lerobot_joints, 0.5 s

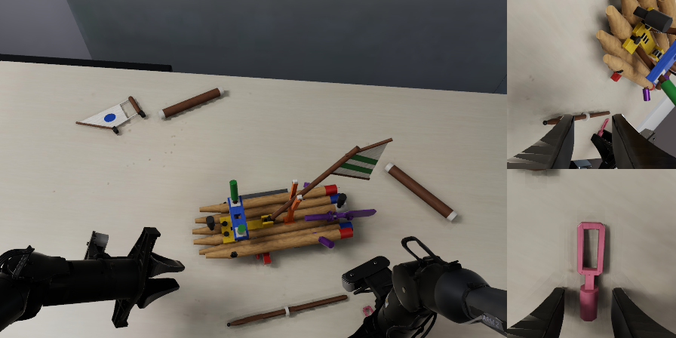R joints 27 93 -25 4 35 -12, 150 -239 14, -9 -4 -100, 47 -88 -1, 33. L joints -16 65 -17 -80 42 -4, 188 124 102, 34 -69 -64, 68 -29 67, 26. Camera -8 -31 734, 55 6 -83, 10 -99 0
{"right_j1.pos": 27.4, "right_j2.pos": 92.7, "right_j3.pos": -24.6, "right_j4.pos": 4.1, "right_j5.pos": 34.8, "right_j6.pos": -11.8, "right_grip.pos": 34, "left_j1.pos": -15.9, "left_j2.pos": 64.7, "left_j3.pos": -17.2, "left_j4.pos": -80.4, "left_j5.pos": 41.9, "left_j6.pos": -3.7, "left_grip.pos": 27}

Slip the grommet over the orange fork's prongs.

{"right_j1.pos": 27.6, "right_j2.pos": 91.8, "right_j3.pos": -24.7, "right_j4.pos": 3.8, "right_j5.pos": 35.4, "right_j6.pos": -11.3, "right_grip.pos": 0, "left_j1.pos": -15.9, "left_j2.pos": 64.7, "left_j3.pos": -17.2, "left_j4.pos": -80.4, "left_j5.pos": 41.9, "left_j6.pos": -3.7, "left_grip.pos": 28}
